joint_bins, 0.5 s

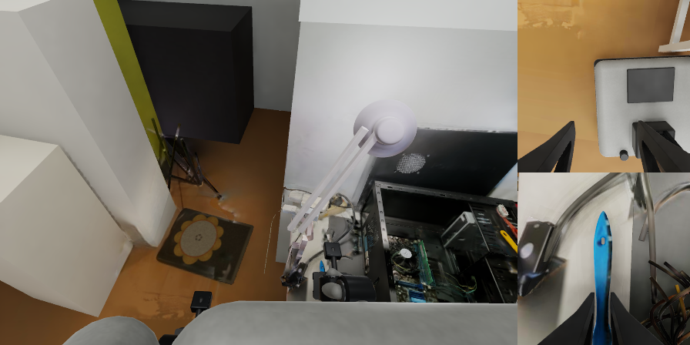R joints 40 3 -8 -117 -5 54 5, 347 -124 48, 41 1 -91, -4 -100 -3, 13. L joints 59 24 4 -139 5 60 0, 197 198 62, 26 -2 -97, -3 -100 1, 50. Torso joints 708. Base. Camera 66 60 803, 69 1 -72, 1 -100 0

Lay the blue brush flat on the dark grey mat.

124 126 129 145 130 115 129 0 128 128 128 128 128 128 128 143 128 128 128 128
